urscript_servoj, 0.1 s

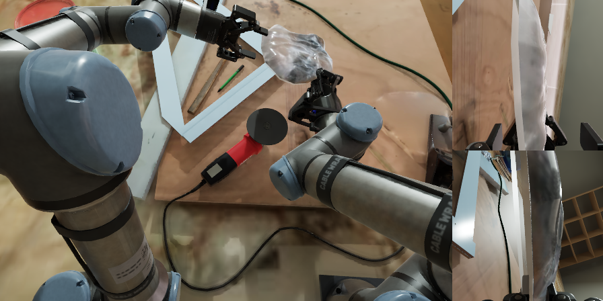R joints -52 -95 -131 -140 -55 113, 586 -212 178, 99 5 -9, 10 -34 94, 17. L joints -87 -118 -91 -80 20 12, 625 -50 234, -6 -94 -33, 10 -34 94, 74. Camera 71 -3 752, 42 4 -91, 5 -100 -2
servoj([-0.9090, -1.6656, -2.2855, -2.4373, -0.9675, 1.9719]) # right
rq_move(207) # right
servoj([-1.5238, -2.0525, -1.5821, -1.3979, 0.3577, 0.2114]) # left
rq_move(39) # left

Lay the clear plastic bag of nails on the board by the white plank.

rq_move(255) # right
servoj([-1.5443, -2.0620, -1.5946, -1.3221, 0.3518, 0.1526]) # left
rq_move(40) # left
